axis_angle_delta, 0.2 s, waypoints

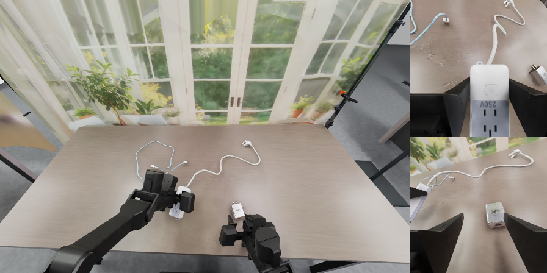R 312 -123 70, 84 28 -46, 17 -95 -26, 64. L 393 91 71, 55 -46 -70, -34 -89 31, 46. Camera 92 -4 693, 72 2 -70, 4 -100 1

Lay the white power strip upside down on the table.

right position: -0.5 1.1 1.0; rotation: 1.00 0.07 -0.05 8.0; gripper: 6.4
left position: -1.2 -0.6 0.7; rotation: -0.77 0.04 0.64 8.4; gripper: 3.4
